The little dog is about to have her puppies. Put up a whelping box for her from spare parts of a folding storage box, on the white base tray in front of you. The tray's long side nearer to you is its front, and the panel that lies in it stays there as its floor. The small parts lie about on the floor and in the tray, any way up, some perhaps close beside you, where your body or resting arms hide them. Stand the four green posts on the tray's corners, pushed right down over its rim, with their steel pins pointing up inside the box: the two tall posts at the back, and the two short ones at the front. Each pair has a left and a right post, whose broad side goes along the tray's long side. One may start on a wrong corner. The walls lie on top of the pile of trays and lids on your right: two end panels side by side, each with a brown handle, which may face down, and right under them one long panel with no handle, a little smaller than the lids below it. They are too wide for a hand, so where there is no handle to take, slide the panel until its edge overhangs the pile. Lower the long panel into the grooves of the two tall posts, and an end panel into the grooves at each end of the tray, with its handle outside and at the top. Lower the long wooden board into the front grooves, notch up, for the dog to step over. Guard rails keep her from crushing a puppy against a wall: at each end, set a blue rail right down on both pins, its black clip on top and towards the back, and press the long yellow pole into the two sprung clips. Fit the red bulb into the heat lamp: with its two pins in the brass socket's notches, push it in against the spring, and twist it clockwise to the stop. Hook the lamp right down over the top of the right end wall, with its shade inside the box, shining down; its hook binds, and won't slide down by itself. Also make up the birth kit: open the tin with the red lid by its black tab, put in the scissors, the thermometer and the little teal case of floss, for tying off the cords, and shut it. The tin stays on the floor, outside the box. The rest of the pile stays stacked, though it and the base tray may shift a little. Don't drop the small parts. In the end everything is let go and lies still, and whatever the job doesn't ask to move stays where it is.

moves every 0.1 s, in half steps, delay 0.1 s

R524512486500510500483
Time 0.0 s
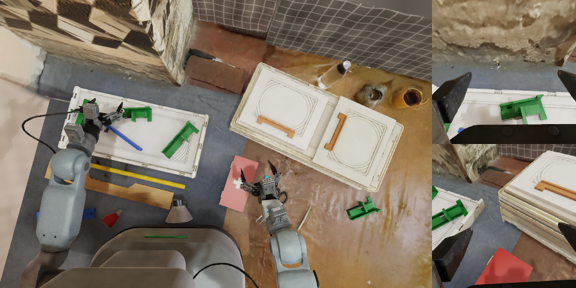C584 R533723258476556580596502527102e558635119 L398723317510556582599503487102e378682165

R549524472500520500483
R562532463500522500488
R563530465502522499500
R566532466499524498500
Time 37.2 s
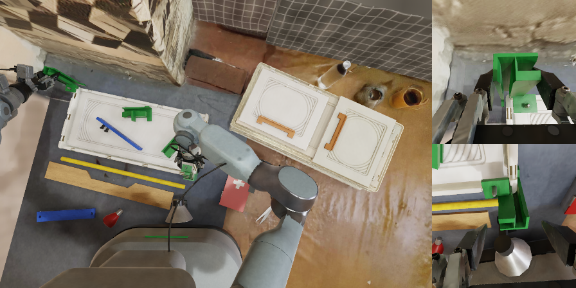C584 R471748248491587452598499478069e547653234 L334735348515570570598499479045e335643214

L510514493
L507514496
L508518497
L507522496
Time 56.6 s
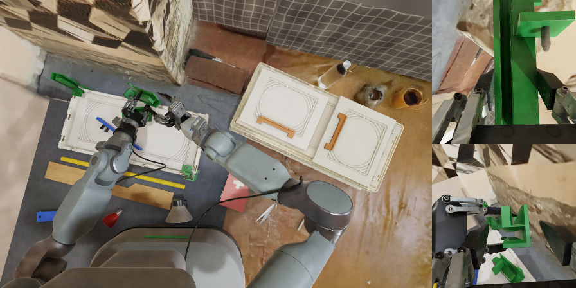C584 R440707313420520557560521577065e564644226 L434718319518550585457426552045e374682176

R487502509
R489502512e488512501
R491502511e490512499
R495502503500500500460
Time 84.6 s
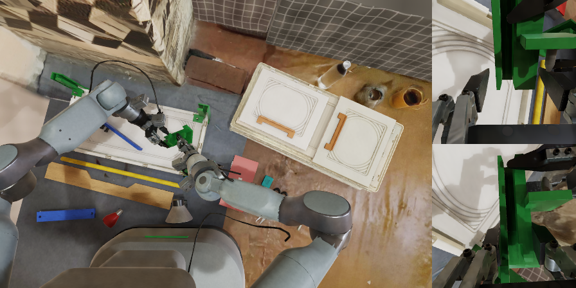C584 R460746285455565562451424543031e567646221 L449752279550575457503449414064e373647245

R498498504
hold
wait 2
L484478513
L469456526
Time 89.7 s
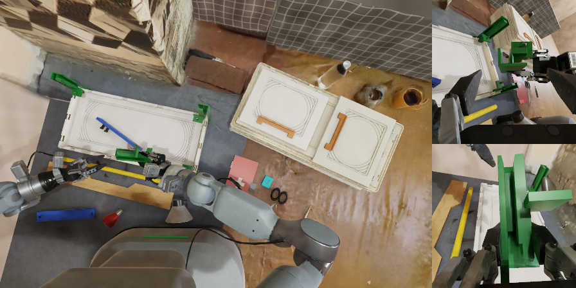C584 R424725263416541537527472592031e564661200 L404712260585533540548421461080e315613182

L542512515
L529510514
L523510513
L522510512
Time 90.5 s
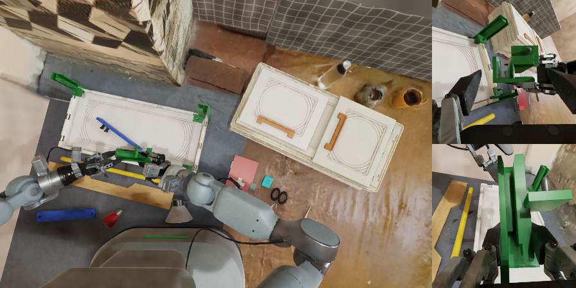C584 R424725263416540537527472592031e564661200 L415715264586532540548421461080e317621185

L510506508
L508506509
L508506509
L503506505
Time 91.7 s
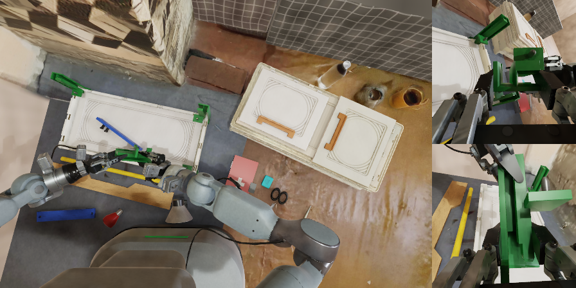C584 R424724263416540537527472592031e564661200 L418717265586533540548421462045e318624186

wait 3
R501502502499500498524
R501502502499500498524
R501502502500500500520
R500500500500500500506
hold
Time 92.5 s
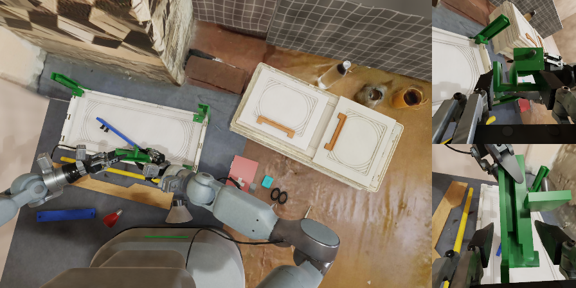C584 R423724263416540537527472592053e564661200 L418717266586533540548421462045e318624187

hold
hold
R527488489
R550476478
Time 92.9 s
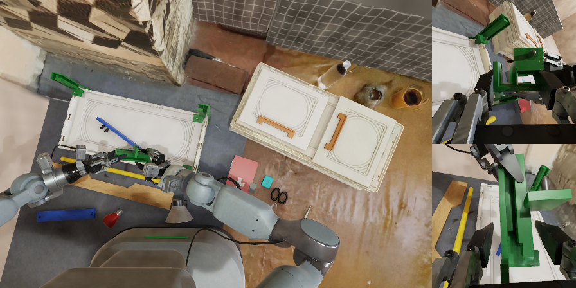C584 R424724263416541537527472592054e565660200 L418717266586533540548421462045e318624187

R541480482
R537476480
R551470476
R541480482
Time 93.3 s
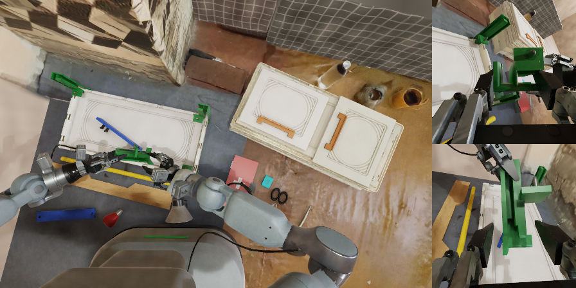C584 R434720259416541537527472592054e571654196 L418717266586533540548421462045e318623186

R512488492 L472508502501498509490
R499494498 L443518505499496517490
L428520507499496520490
L431518508499496520490
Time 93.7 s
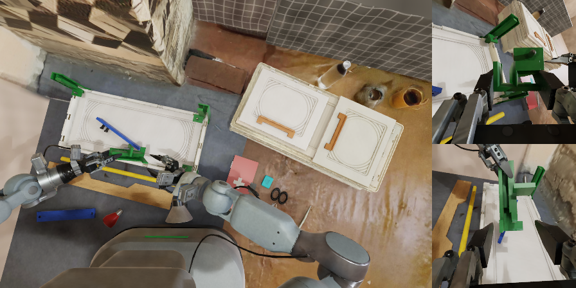C584 R437718258416541537527472592054e575650194 L411719266582540541555425463045e317620185

L428520507500496522490
L428520507500496522490
L430520506499496520490
L428520507499496520490
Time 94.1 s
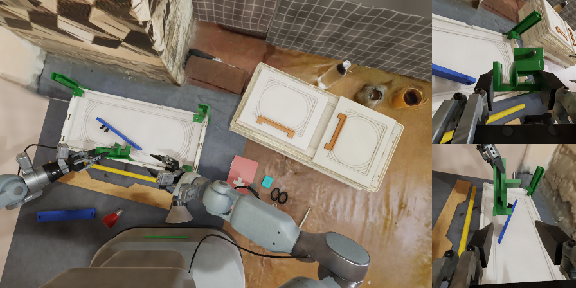C584 R437718258416541537527472592054e575650194 L396723268574551544566434465045e315614183

L428522507499496520490
L428520507499496520490
L426520508500496522490
L426520508500496522490
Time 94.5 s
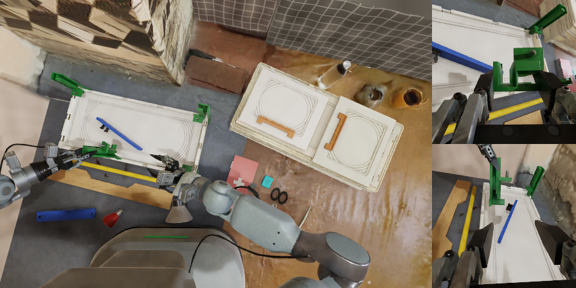C584 R437718258416541537527472592054e575650194 L382727269565562545576444467045e315610182

L426520508499496520490
L425522507499496520490
L423522508500496522490
L425520507500494522490
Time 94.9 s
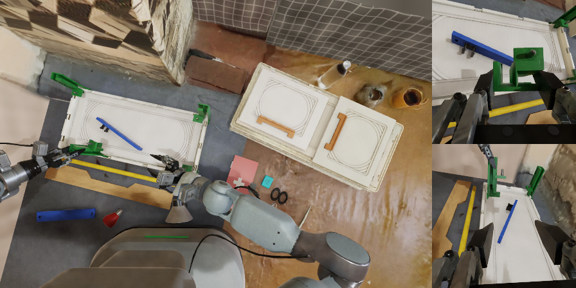C584 R437718258416541537527472592054e575650194 L367732271554570547584456470045e314607181

L425520507499494520490
L427520506499496520490
L423520508500496522490
L423520508499496520490
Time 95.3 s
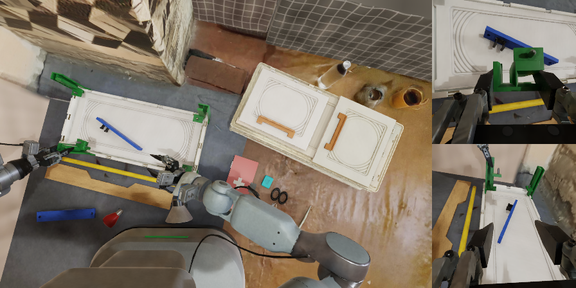C584 R437718258416541537527472592054e575650194 L353736272541577548591469473045e314606180

L423520508499496520490
L423520508500494522490
L428520507499494520490
L434518506499496517490
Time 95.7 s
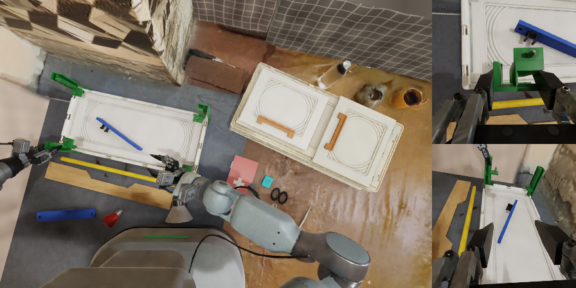C584 R437718258416541537527472592054e575650194 L337740274528583549595482476045e314606180

L453512505501498512490
L462510504499498510490
L465510504499498510490
L463508503499498510490
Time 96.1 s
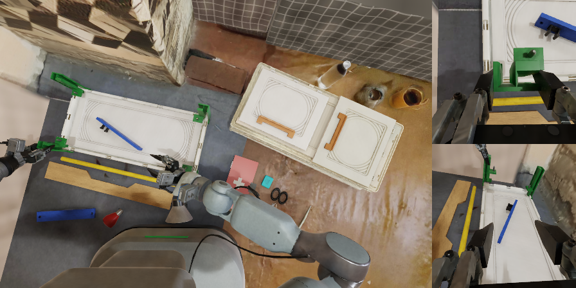C584 R437718258416541537527472592054e575650194 L328742275520585549597490478045e314607181

L468508502499498510490
L475508502500498507490e501510494
L482506502499500506490e501510494
L480506499
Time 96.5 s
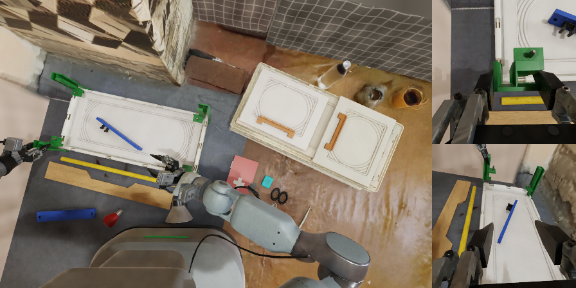C584 R437718258416541537527472592054e575650194 L323744276515586549598496479045e314608181

L481504501501498504490
L481506501502498506490
L484506501
L490504499
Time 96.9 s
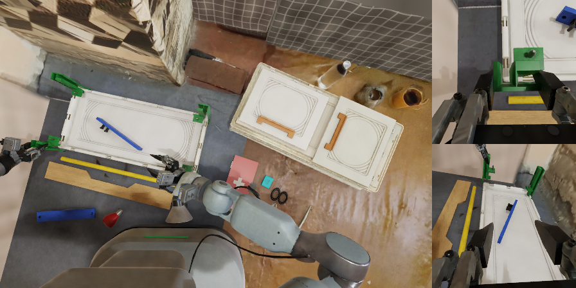C584 R437718258416541537527472592054e575650194 L320744276512586550598499479045e314609180

L492502498
L496502498
L496502498
L496500498
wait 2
L495510496498500501490
L494518494
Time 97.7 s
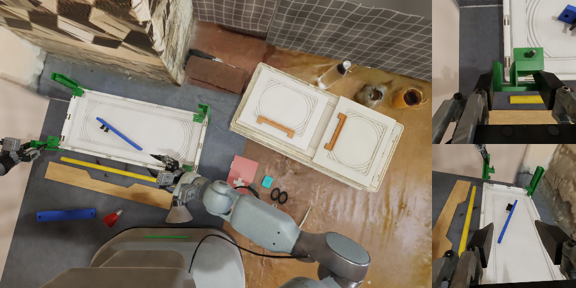C584 R437718258416541537527472592054e575650194 L319745276511586550598499479045e315610181

L497530495
L499534498
L508524502
L515510504
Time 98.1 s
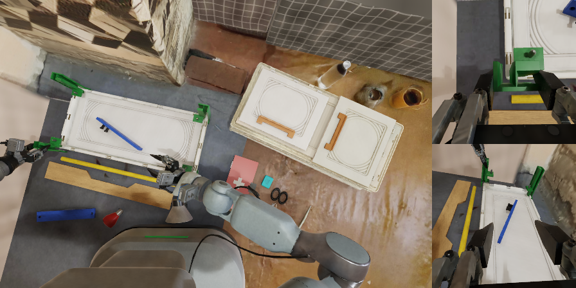C584 R437718258416541537527472592054e575650194 L319750275511586549598499479045e315613182

L513508506
L513510506
L508510504
L507512503
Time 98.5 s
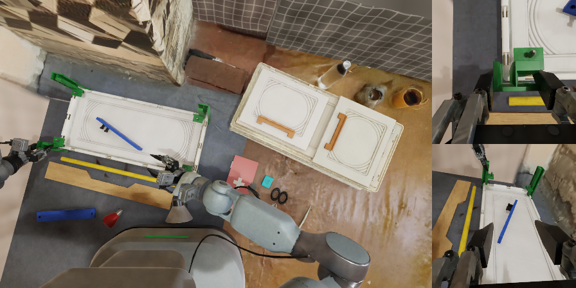C584 R437718258416541537527472592054e575650194 L320752276511586549598500479045e316615183

L505514504
L503514505
L503514508
L501514509
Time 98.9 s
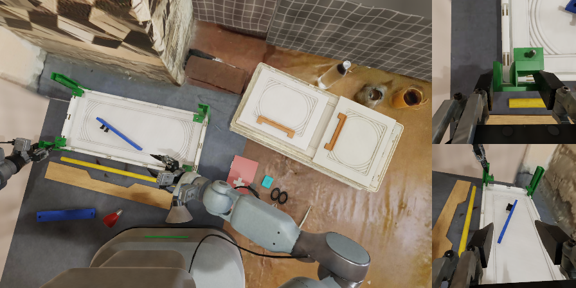C584 R437718258416541537527472592054e575650194 L320755276511586549598500479045e316617183

L502514506
L502514506
L501512504
L501512504
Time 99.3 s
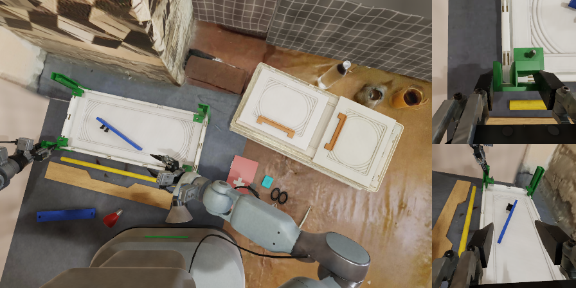C584 R437718258416541537527472592054e575650194 L320758277511587549598499479045e317620184

L501508504
L502508503
L502510503
L502508503
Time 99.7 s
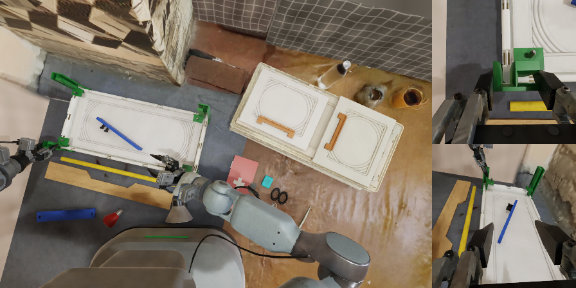C584 R437718258416541537527472592054e575650194 L320760277511587549598500479045e317622185

L500504500
L499502498
hold
hold
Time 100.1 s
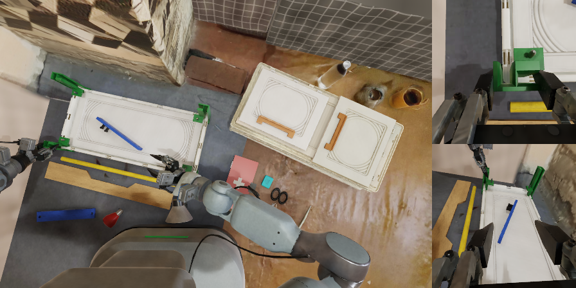C584 R437718258416541537527472592054e575650194 L320761277511586549598499479045e317623185

hold
hold
L499502498498498501525
L499502498498498501525
L502500499500500500522
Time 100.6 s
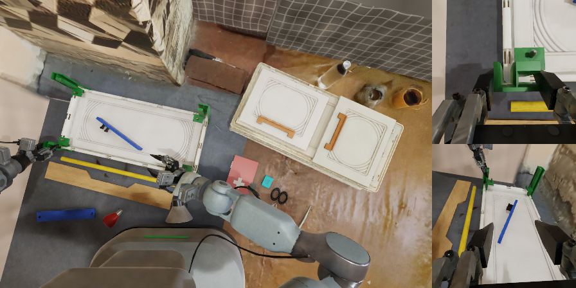C584 R437718258416541537527472592054e575650194 L320761277510587549598500480055e317623185

L504498499499500498507
hold
hold
hold
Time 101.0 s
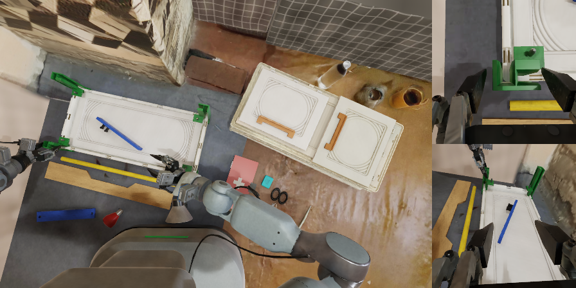C584 R437718258416541537527472592054e575650194 L320761276511587548598499480069e317622185

hold
L497476488
L495452474
L492442467
L501444468
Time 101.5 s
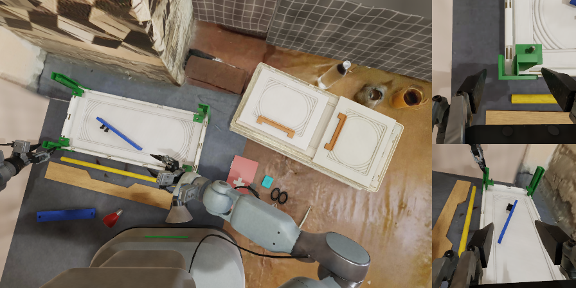C584 R437718258416541537527472592054e575650194 L318755273510587549598500481069e316616183

L506468479
L507492493
L508502497
L503502498
